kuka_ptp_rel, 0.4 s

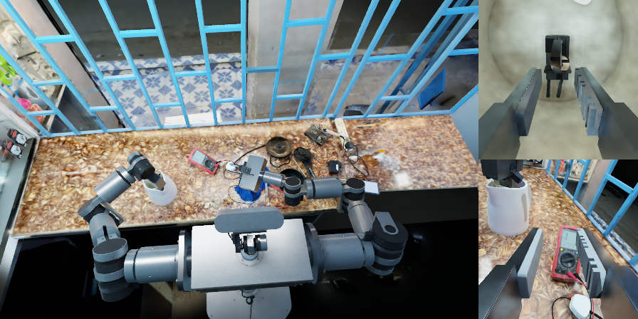R joints 152 -82 -2 96 2 -31 -130, 412 46 279, 45 84 -30, 89 -39 25, 22. L joints -130 -58 147 -97 -50 96 -14, 421 433 113, -1 0 -100, -59 -81 0, 22. Camera -110 17 1332, 47 -1 -88, -6 -100 -2

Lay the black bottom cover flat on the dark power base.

R: GRIP(21.5)
L: PTP_REL {A1 -9.17, A2 -0.38, A3 -2.94, A4 -2.99, A5 -7.80, A6 9.98, A7 -2.51}
L: GRIP(25.7)
